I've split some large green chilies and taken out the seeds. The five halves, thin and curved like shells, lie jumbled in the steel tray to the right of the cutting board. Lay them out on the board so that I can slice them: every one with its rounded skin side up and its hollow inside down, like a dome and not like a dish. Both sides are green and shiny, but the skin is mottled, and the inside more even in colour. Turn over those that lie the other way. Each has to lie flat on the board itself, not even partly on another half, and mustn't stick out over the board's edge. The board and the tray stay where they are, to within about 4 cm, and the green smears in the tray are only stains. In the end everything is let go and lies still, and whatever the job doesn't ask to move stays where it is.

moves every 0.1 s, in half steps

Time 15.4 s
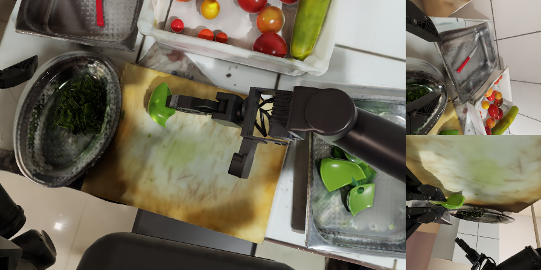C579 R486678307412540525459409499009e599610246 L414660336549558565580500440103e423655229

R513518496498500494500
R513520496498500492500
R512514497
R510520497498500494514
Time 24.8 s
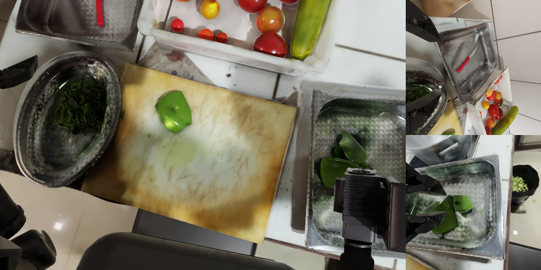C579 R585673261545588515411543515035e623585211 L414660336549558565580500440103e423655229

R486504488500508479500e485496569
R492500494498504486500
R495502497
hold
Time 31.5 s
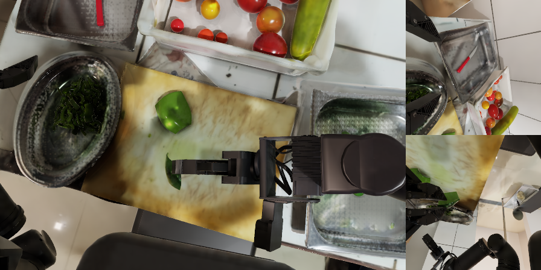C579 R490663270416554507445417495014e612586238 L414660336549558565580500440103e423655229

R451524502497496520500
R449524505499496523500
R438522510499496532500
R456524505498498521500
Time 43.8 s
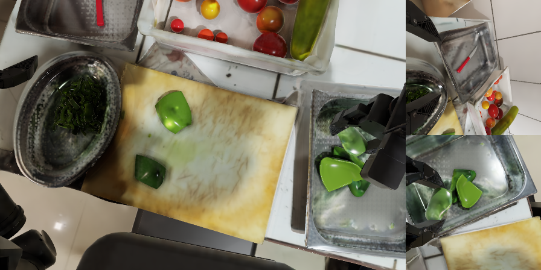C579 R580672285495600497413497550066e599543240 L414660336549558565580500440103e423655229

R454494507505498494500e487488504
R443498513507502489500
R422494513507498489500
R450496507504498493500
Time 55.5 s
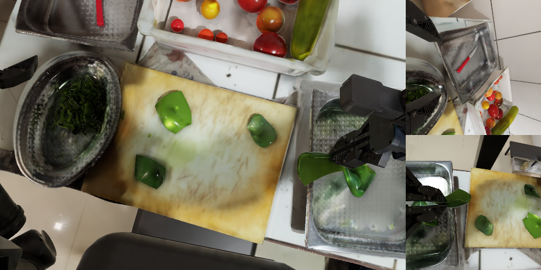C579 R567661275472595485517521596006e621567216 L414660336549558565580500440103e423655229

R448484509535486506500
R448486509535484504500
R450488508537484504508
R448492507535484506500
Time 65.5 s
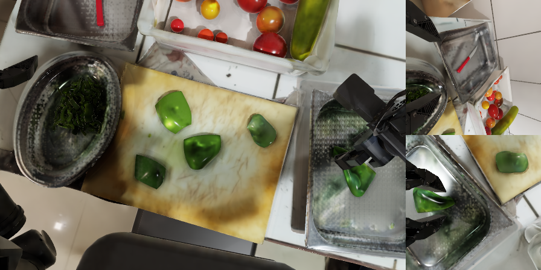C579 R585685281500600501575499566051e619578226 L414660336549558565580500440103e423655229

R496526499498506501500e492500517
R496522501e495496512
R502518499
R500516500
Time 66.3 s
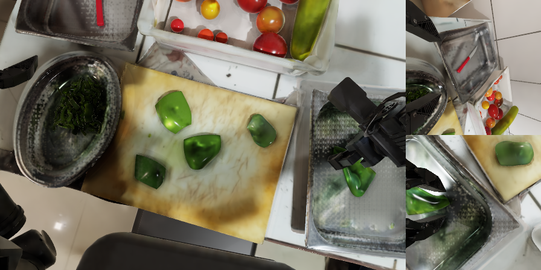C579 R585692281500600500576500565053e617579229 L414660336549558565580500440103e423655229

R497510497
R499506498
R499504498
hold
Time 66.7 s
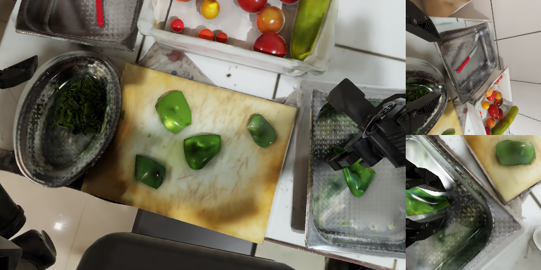C579 R585692281500600500576500565053e617580229 L414660336549558565580500440103e423655229

hold
R500502500500500500492
R500504500500500500492
R500504500500500500494
R500504500
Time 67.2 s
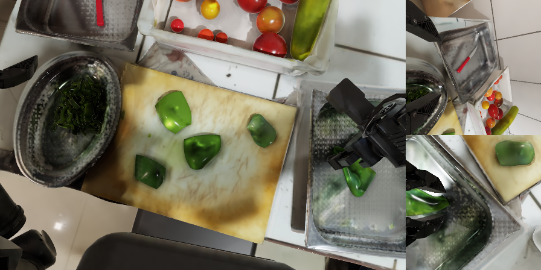C579 R584692281499600500576500565048e617580229 L414660336549558565580500440103e423655229

R500504500
R500504500
R501504498500500500489
R501502498500500500489
R501498498499500498491
R501500496499500498495
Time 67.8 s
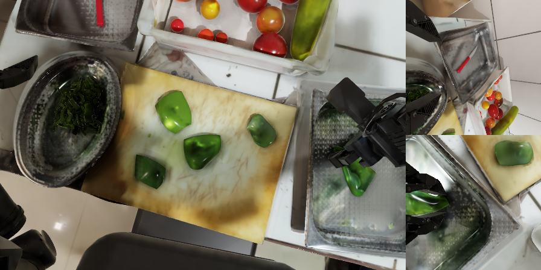C579 R584692281500600501576500565039e617580229 L414660336549558565580500440103e423655229

R501500496
R501502498
R501502498
R501502498
R501498498498500501491
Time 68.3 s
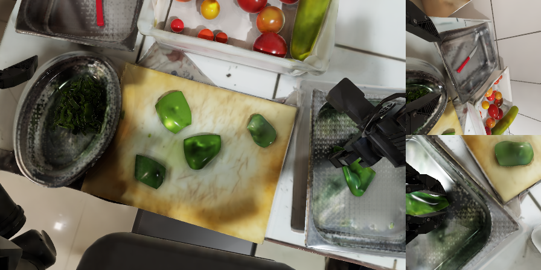C579 R584692281500600501576500565037e617580229 L414660336549558565580500440103e423655229

R501498498498500501491
R503500497500500500493
R502500499500500500494
R501500498500500500494
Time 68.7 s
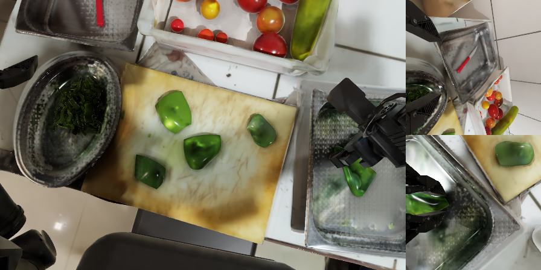C579 R584692281500600500576500565034e617580229 L414660336549558565580500440103e423655229

R499500498500500500494
R499504498500500500466
R500506500
R499506498
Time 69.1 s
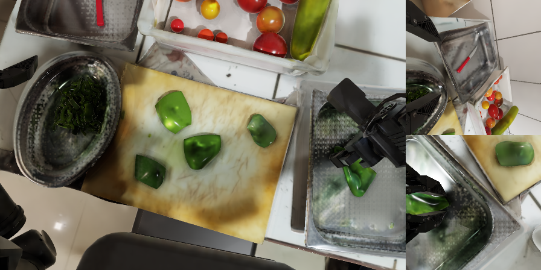C579 R584692281500600500576500565034e617580229 L414660336549558565580500440103e423655229

R499504498
R499504498
R499482498
R499464498
R499438504
R498424507
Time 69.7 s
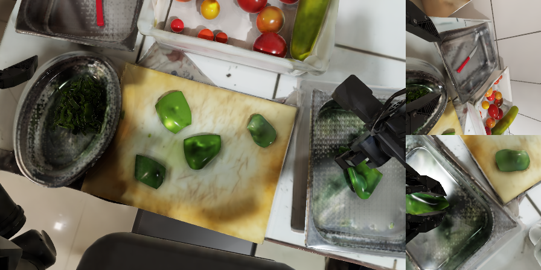C579 R585684280500600499576501565034e618576227 L414660336549558565580500440103e423655229

R498418509
R500418506
R500450506e498466494
R498484509e496478501
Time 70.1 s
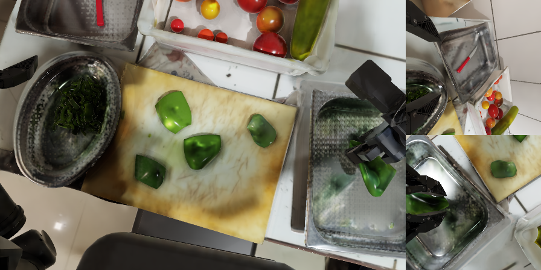C579 R585672281500600501576500565034e618570225 L414660336549558565580500440103e423655229

hold
R498502499
R500500500
hold
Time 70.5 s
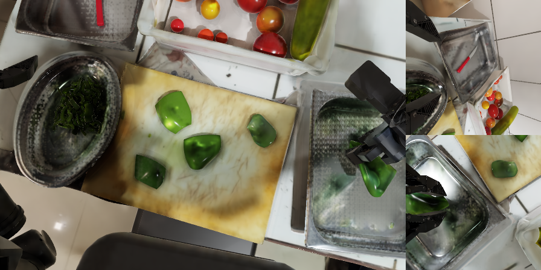C579 R585672281500600500576500565034e618569225 L414660336549558565580500440103e423655229

hold
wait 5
R471494494500512500506
R444488485499526498500
R453492491499520498500
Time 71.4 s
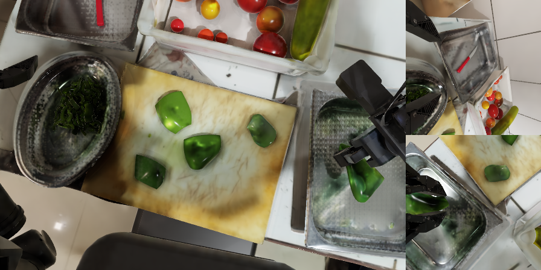C579 R577671279500600500583500556034e617569228 L414660336549558565580500440103e423655229

R454494493499520498500
R441494484499528498500e487476519
R455496488499520498500
R458500483499520496500
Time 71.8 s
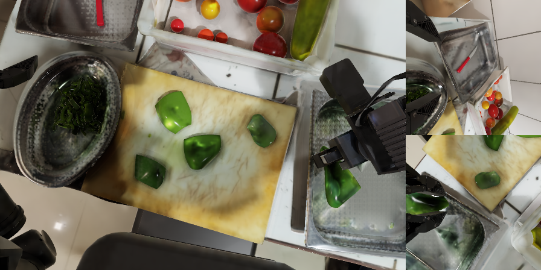C579 R567669277500600500592499540034e615566231 L414660336549558565580500440103e423655229

R440500482499528498500
R453502483498518499500
R453506483499518498500
R439508483499526498500
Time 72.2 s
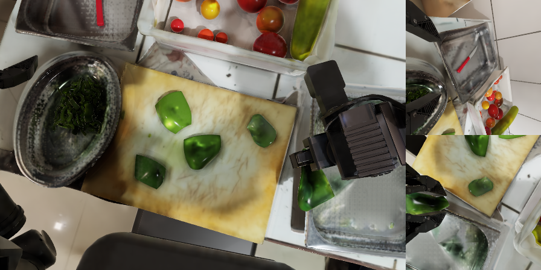C579 R556670275501600501597498523034e613565234 L414660336549558565580500440103e423655229

R449510477498520499500
R450514479498520499500
R439520478498526499500
R448520478498518499500
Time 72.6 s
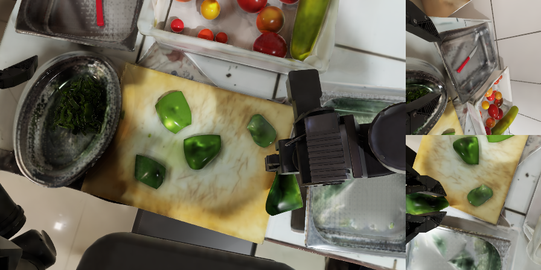C579 R545672272502600500600498505034e610568239 L414660336549558565580500440103e423655229

R449526477498518501500
R444534481498524501500
R447534476498520499500
R458536479498514499500
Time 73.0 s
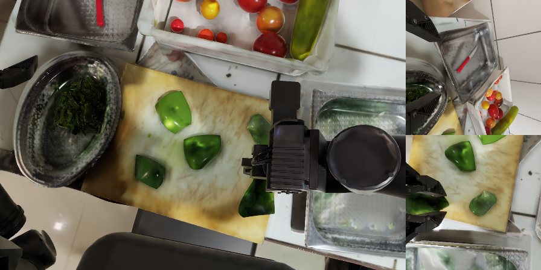C579 R535678270503600500599497489034e606573246 L414660336549558565580500440103e423655229

R466536483498510501500
R475530487498508501500
R486528488
R493526492e497532505
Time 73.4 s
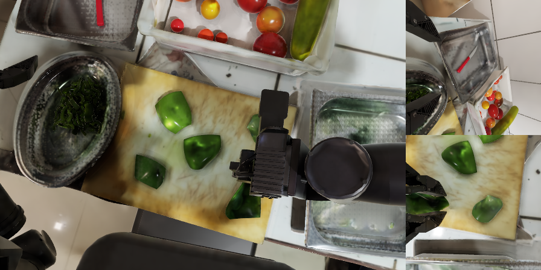C579 R531684268503600499599497484034e604578250 L414660336549558565580500440103e423655229

R496524495e501532502
R496520495498502501500
R497516497
R499510498
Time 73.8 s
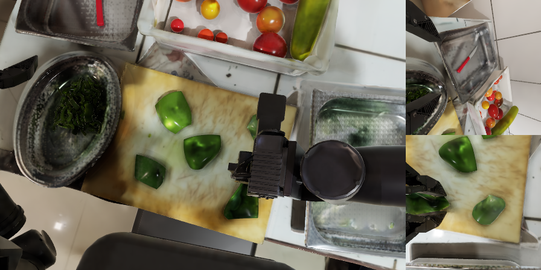C579 R531688268502600499599497483034e603582250 L414660336549558565580500440103e423655229

R499510498
R499512498
R499516498
R499512498
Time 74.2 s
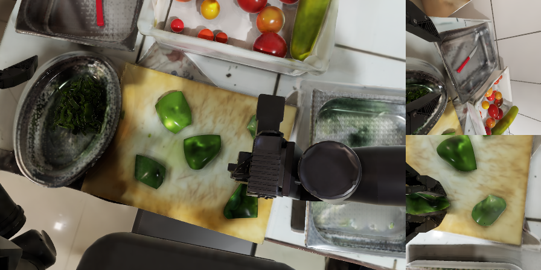C579 R531690268502600499599497483034e603583250 L414660336549558565580500440103e423655229

R499506496498500499515
R499502498499500498515
R499500498500500500512
R499500496500500500505
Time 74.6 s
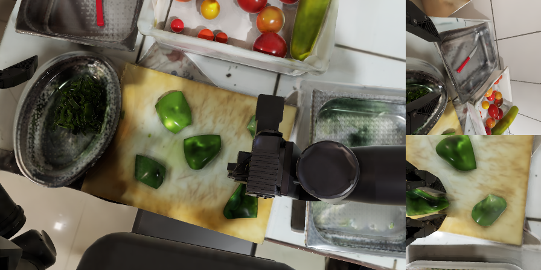C579 R531690268503600499598497483048e603583251 L414660336549558565580500440103e423655229

hold
hold
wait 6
R500470500
R499440502
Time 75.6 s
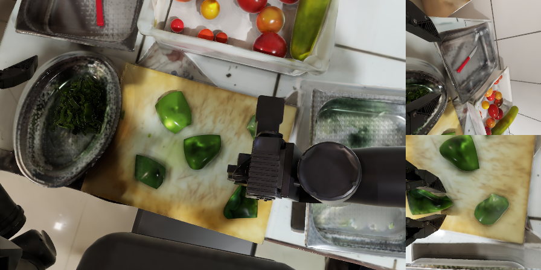C579 R531688266503600497598496483048e603583250 L414660336549558565580500440103e423655229

R497414509
R498402509
R525426501
R551454495e549482433
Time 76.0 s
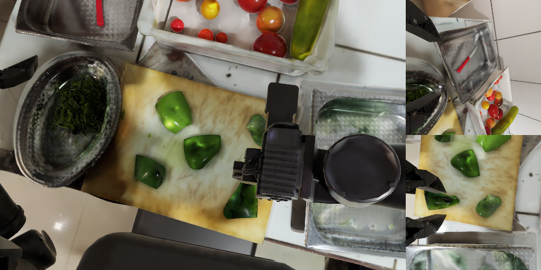C579 R534671266503600498599497484048e608574243 L414660336549558565580500440103e423655229

R563470488e551492424
R561470488
R563470488
R559472489
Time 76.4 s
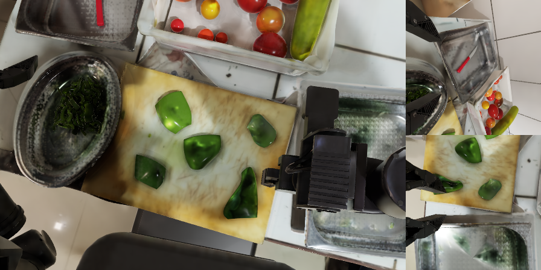C579 R546666262503600498599497484048e617573229 L414660336549558565580500440103e423655229

R538482493
R530486495
R529486493
R530486495
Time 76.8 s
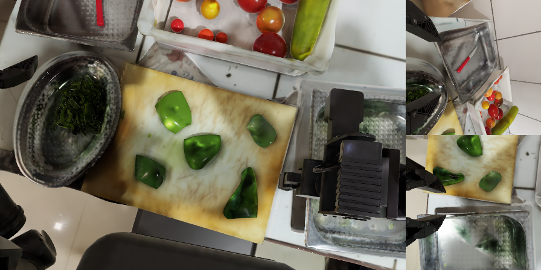C579 R553663261503600498599497484048e620572220 L414660336549558565580500440103e423655229

R524488495e506488471
R520490496e504486478
R516490499
R512492499
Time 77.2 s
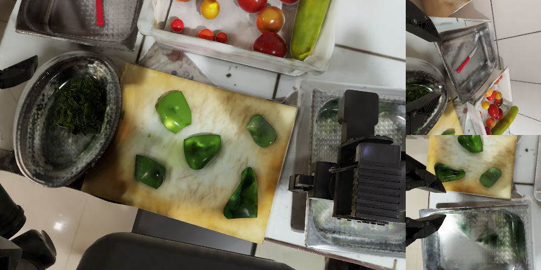C579 R557661260503600499599497484048e621571215 L414660336549558565580500440103e423655229

R512494499
R512494499
R512494499
R510496499
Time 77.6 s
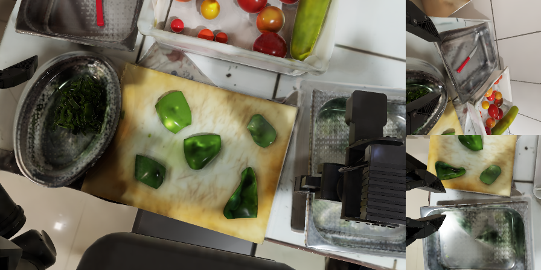C579 R559660259503600499599497484048e622571212 L414660336549558565580500440103e423655229

R506498500
Re498490501
Re498488501
hold
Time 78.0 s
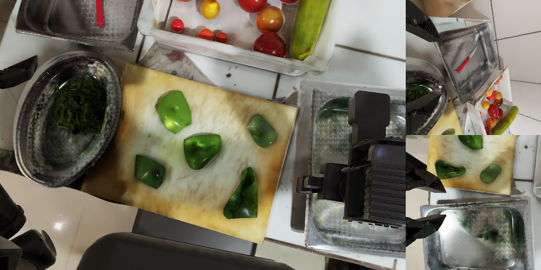C579 R560660259503600499599496483048e622570212 L414660336549558565580500440103e423655229

hold
hold
hold
hold
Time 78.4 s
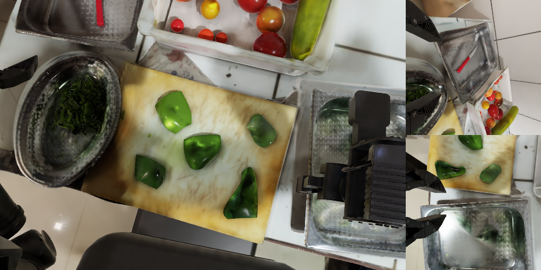C579 R559660259503600498599497483048e622570212 L414660336549558565580500440103e423655229

hold
hold
hold
hold
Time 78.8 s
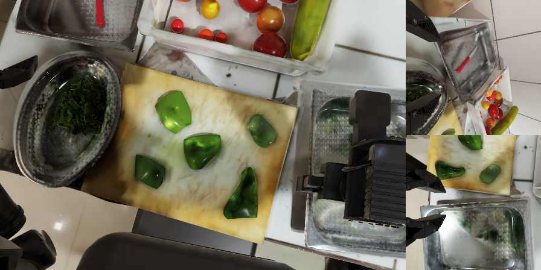C579 R559660259503600499599497483048e622570212 L414660336549558565580500440103e423655229

hold
hold
hold
hold
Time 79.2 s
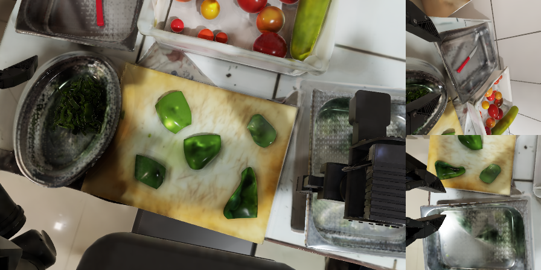C579 R559660259503600499599497483048e622570212 L414660336549558565580500440103e423655229

done
